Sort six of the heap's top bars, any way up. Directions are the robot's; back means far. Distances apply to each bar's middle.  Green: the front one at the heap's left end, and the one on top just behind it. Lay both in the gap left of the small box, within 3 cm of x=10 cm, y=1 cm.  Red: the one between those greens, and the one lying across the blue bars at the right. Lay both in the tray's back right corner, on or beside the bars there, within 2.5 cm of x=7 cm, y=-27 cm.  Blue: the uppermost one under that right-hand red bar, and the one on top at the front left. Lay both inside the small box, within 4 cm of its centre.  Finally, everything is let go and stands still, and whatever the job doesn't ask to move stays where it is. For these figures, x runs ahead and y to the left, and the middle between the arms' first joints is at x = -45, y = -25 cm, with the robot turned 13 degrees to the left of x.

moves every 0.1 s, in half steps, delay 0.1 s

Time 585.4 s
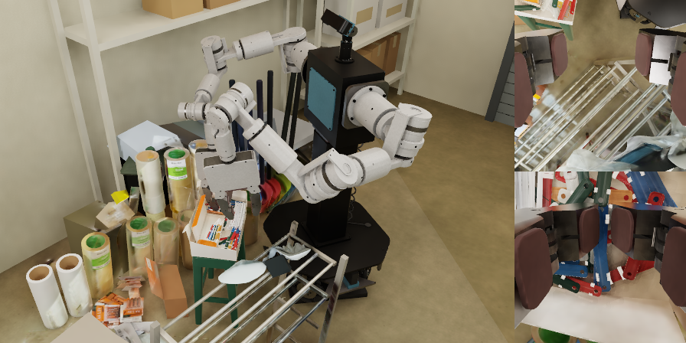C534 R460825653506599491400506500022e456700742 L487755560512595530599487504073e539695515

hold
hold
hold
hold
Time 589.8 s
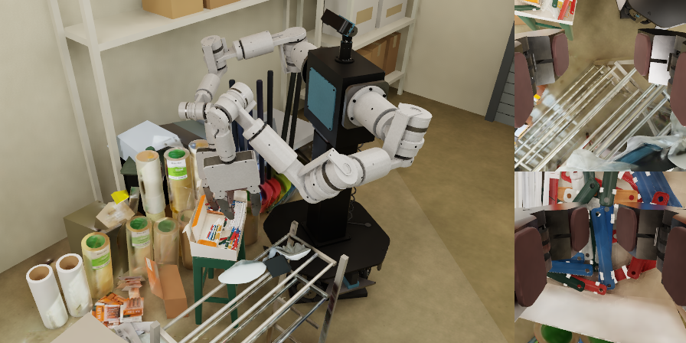C534 R461824653505600492400505500030e456699742 L487755560512595530599487504072e539695515

R504476503499488522506
R504476503498486523500
R503486501498492514500
R500496500500498504508
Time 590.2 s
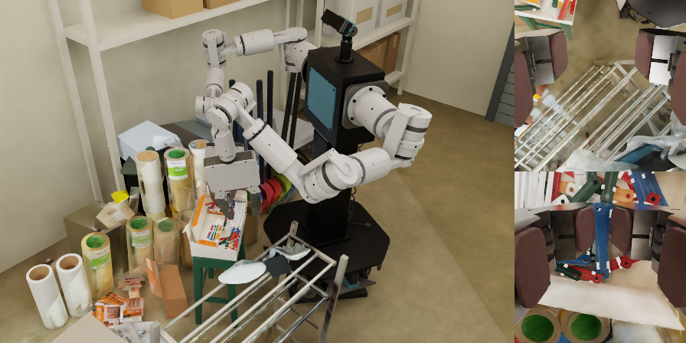C534 R462819654491599491401491492030e455693742 L487755560512595530599487504073e539695515

hold
hold
R501500502500500500508
hold
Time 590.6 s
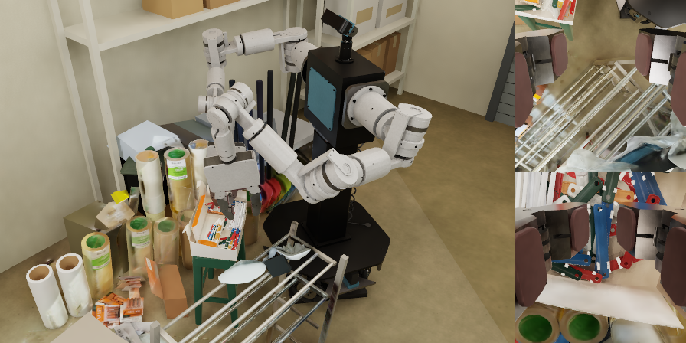C534 R462819654490599491401490492034e455692742 L487755560512595530599487504072e539695515

hold
R500500500500500500507
hold
hold
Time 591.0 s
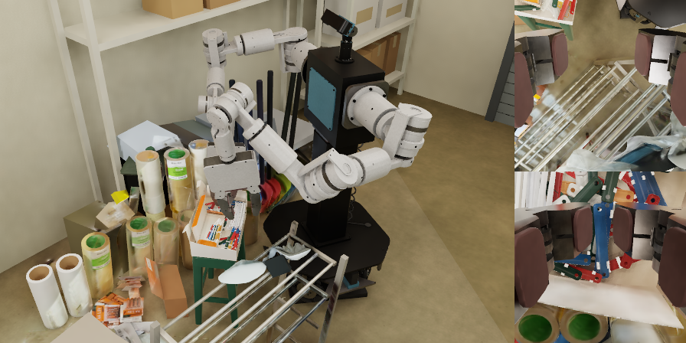C534 R462819654490599491401490492030e455692742 L487755560512595530599487504070e539695515

R502500499500500500506
hold
R500500500500500500506
hold
